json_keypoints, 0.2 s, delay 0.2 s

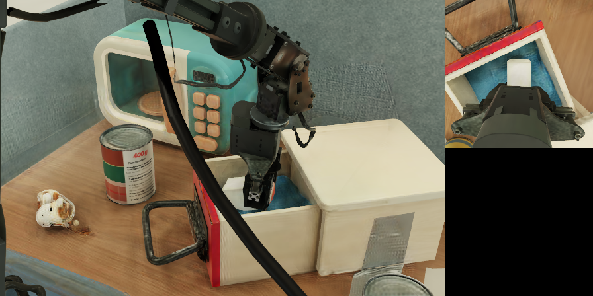R 309 -50 71, 1 9 -100, 96 29 4, 27. Camera -130 -258 418, 74 43 -52, 50 -86 0
{"arm": {"points": [308.1, -60.8, 190.7, 287.1, -57.0, 70.3, 331.8, -43.3, 72.0]}}

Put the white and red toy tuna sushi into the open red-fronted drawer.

{"arm": {"points": [308.2, -61.6, 189.6, 281.4, -60.2, 69.1, 337.0, -42.6, 71.1]}}
